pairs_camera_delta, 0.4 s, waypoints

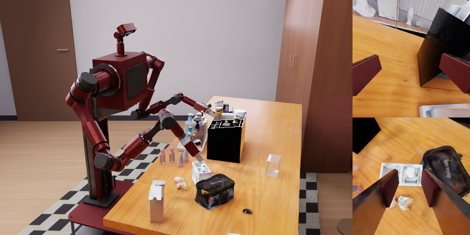R 109 193 1612, 55 71 43, 28 33 -90, 35. L 269 -13 2256, 86 47 -20, -25 4 -97, 92. Camera 903, 0 -94 -34

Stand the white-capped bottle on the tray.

R: position x=+25 y=+44 z=+19 rotation rx=-0.1 ry=-0.2 rz=+0.2 grip=-1 | L: position x=+0 y=+0 z=+0
